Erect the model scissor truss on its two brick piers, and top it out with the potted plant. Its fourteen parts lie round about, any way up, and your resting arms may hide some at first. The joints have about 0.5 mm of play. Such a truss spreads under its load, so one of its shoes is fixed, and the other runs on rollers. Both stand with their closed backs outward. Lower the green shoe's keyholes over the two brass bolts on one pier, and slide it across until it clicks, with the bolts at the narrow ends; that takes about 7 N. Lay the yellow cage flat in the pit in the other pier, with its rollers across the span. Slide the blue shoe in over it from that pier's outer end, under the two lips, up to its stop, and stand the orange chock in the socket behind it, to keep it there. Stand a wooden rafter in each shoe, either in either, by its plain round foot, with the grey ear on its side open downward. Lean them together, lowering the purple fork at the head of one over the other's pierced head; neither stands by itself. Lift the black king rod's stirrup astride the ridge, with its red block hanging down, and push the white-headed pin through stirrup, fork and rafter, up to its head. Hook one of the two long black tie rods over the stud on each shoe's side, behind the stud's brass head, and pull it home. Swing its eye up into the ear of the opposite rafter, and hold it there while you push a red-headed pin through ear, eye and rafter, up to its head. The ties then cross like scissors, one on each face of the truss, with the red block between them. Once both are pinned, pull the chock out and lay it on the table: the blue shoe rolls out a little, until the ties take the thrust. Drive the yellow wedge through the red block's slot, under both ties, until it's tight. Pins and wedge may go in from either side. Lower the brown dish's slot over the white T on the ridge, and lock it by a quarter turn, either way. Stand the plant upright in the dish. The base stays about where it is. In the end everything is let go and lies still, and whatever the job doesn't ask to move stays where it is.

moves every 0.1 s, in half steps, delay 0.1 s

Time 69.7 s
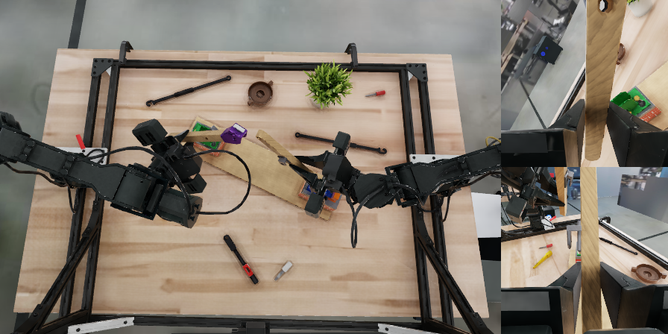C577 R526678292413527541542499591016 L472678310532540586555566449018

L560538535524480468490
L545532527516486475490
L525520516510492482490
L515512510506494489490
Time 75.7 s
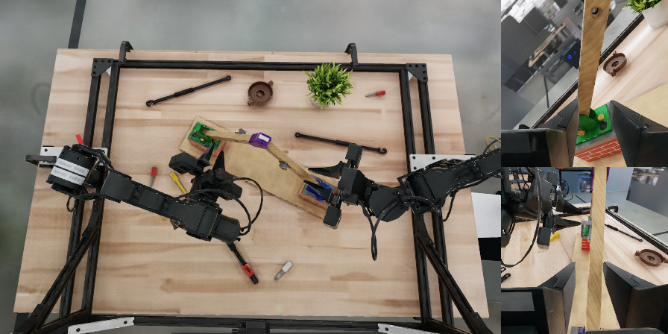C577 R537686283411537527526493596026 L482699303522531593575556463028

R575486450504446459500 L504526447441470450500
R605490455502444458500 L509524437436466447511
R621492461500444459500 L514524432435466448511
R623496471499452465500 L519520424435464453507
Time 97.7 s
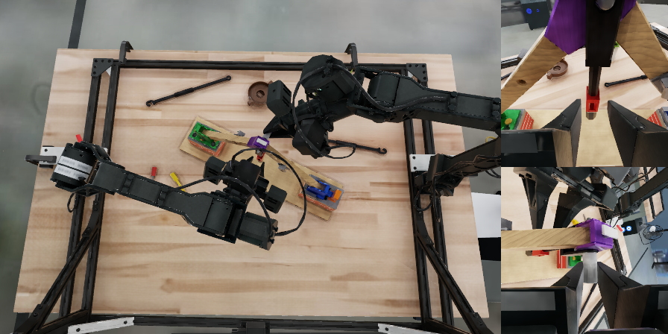C577 R511669305424563485435430530013 L508689294538549578590500456024

R497500501502488501490
R496498498506490497490
R498496499509498496490
R500496500506506497490
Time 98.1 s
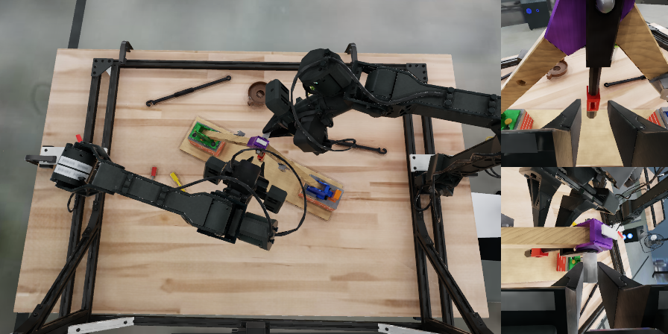C577 R511668305426565482433430525013 L508688294538549578590500456024

R501500498503508499490
R501502498499508502490
R501502498495504502490
R500502500492502502490
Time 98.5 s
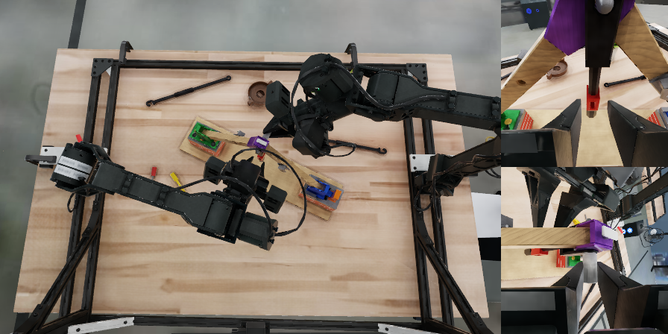C577 R511668305425565486434430527013 L508689294538549578590500456024

R498500499496498503490
R498502499499494502490
R501500503
R502498508
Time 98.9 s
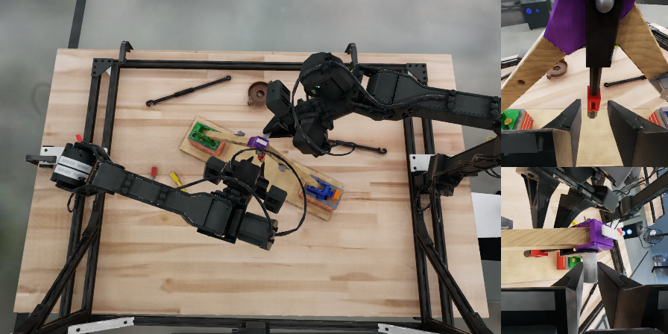C577 R511669305425563483435429527013 L508689294538549578590500456024

R504500509
R504498509500502500490
R502500508
R502498505
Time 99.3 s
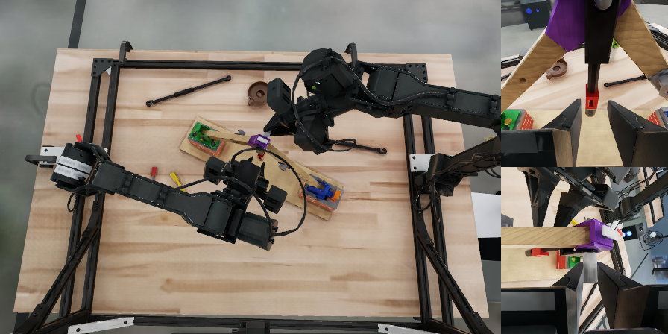C577 R511669306425563483434429527013 L508689294538549578590500456024

hold
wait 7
R500500500500500500514 L485504499494494499500
R500500500498500499511 L470506500489488496500
R502498501500500500509 L436500508476476494500
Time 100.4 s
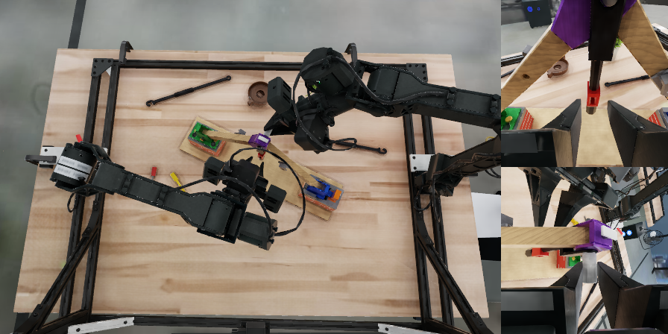C577 R511668306425563483435429528023 L505689294535552578592497460024

R506496501 L409494516468466492500
R517490502 L383486530459456491500
R527482505 L374480538455452491500
R531476506 L372490551449446488515
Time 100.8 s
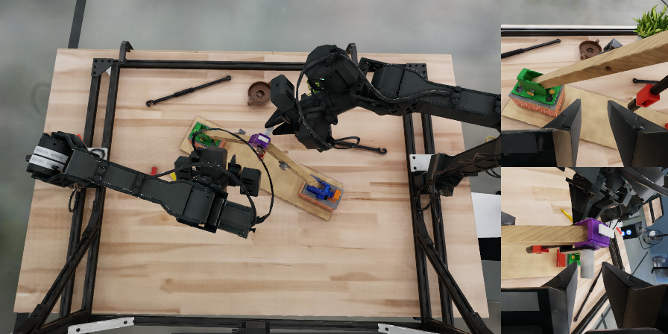C577 R514666307425563483435430528023 L484686300518569570598484490024

R529476505 L374502559446442486515
R527490513499506497500 L399524568444436481509
R526504519499510493500 L422540571447430476500
R545524538497522485500 L454554584454422472500
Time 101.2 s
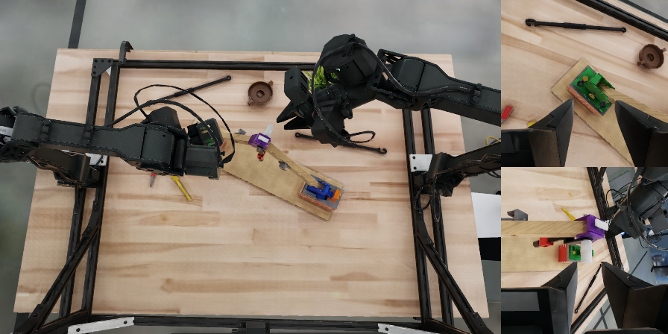C577 R520664309425565486434430529023 L463689313503589545589477540039

R565534552494530478500 L473562592459420471500
R587544566492538473500 L484568605465418472500
R599548570490540472500 L485572610470416475500
R607552572489542471514 L478574611474414477500
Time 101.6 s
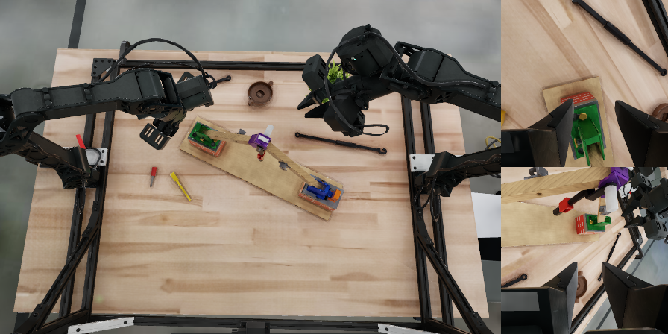C577 R536671321435576499433444548023 L459702333502597522546480586039

R608552570489542471514 L472574610474414477500
R608554570486540472509 L465566593475422479500
R607556572486540472500 L463554576477428480500
R603558570485538474500 L470538547481444485500
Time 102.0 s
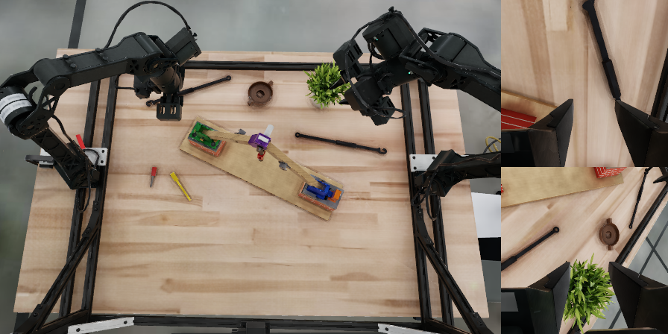C577 R558681336452587508441461571037 L452716352507599508490492599039

R600562571484538475500 L476526532484456487500
R598568567483536477500 L487512516489472492500
R596574566481534476500 L491508509491482495500
R595580559480532478500 L497502501496492498500
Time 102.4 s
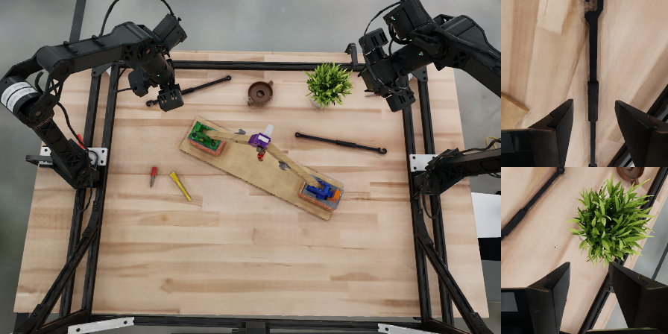C577 R578694349470595508456479587037 L448719356511599502467502595039

R594586553481532481500
R581584540483526486500
R569580528484522487500
R552568513487518491500
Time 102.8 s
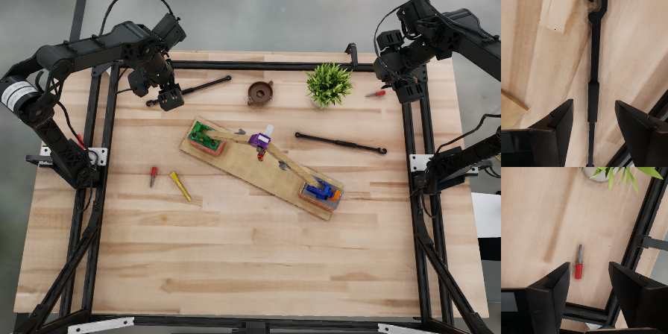C577 R595711357481598500472495596037 L448719356512599502466502594039

R544556508489516492500
R527538501493510496500
R516524500496506498500
R507512499
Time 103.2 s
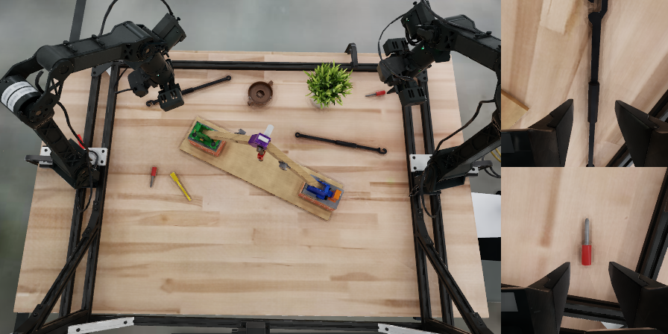C577 R601719357485599497479500598037 L448719356512599502466502594039

R502504501
hold
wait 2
R498512499 L502512501
R496522500 L503524504
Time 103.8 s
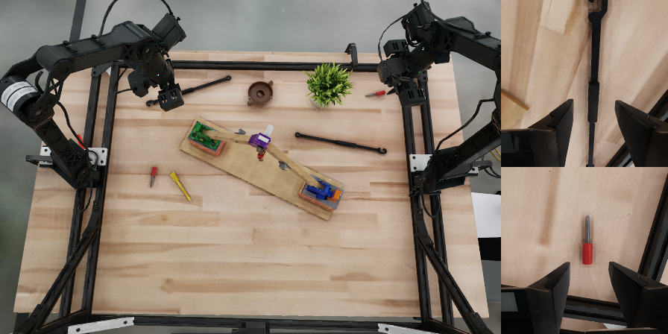C577 R601720358485599496479500598037 L448720356512599502466502594039

R496528500 L504528502
R496526500 L504526502
R498518499 L502518501
R498516499 L500516500
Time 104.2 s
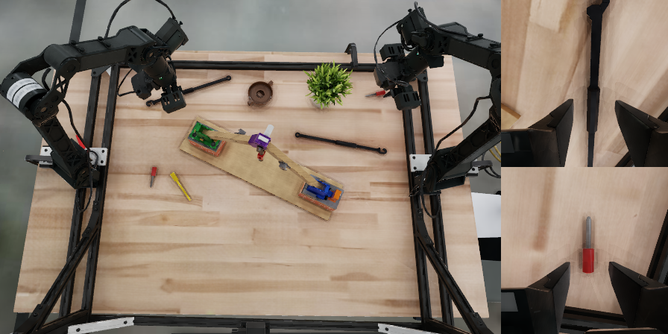C577 R601725357485599496479500598037 L449725357512599502466502594039

R498516499 L502518501
R496518498 L502520501
R496512500 L500514500
R498510499498502499486 L500510500500500500486
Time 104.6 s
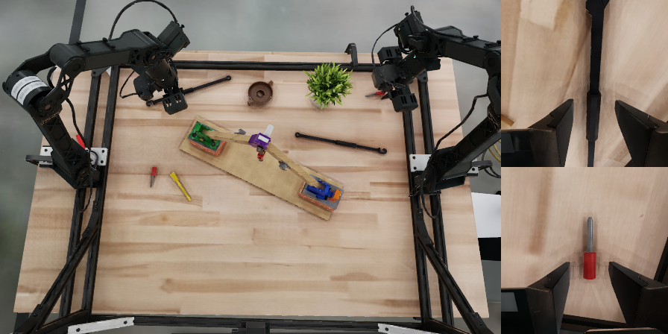C577 R600728357485599496479500598037 L449728357512599502466502594039

R500508500498502499486 L501508498500500500486
R501506498500500500468 L501506498500500500466
R499504497499500502476 L500504500500500500474
R500500500499500502488 L500502500500500500487
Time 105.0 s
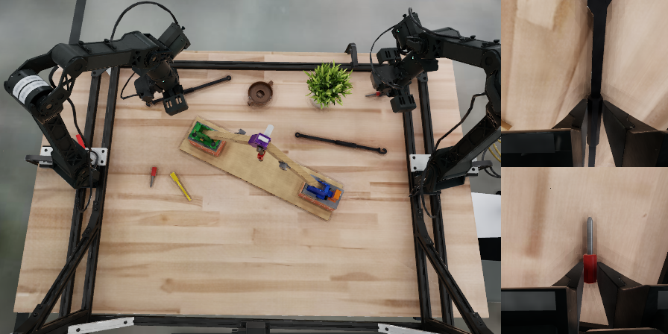C577 R600729357485599496480501598011 L449728357512599502466502594013

R500498500500500500490 L498500499500500500488
R498496499500500500490 L498498499500500500488
R500494500500500500490 L500494500500500500488
R500482500 L500482500
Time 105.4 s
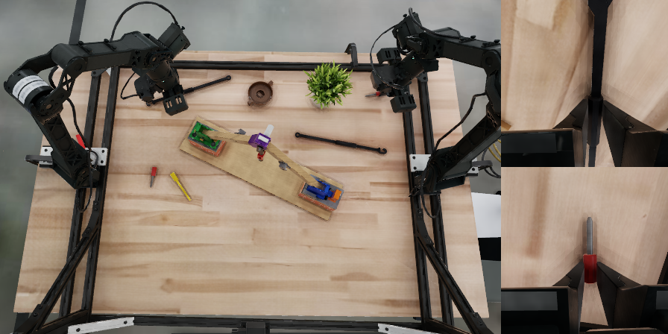C577 R600728357485599496480501598011 L449728357512599502466502594013

R500472500 L500472500
R500468500 L500468500
R500474500 L502474501
R500486500 L502486501
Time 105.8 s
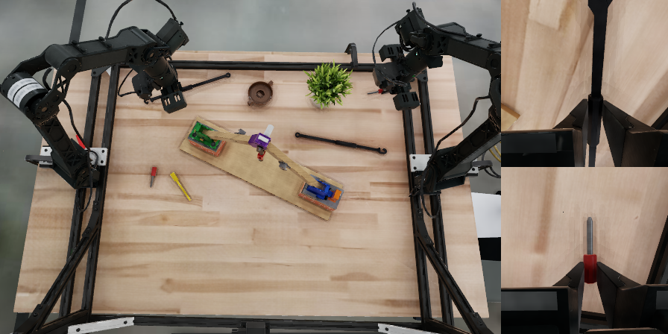C577 R600723357485599496480501598011 L449723357512599502466502594013

R500496500 L500496500
hold
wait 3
R493490496502496501490 L497500501504504500490
R487480491504492502490 L495502502511510501490
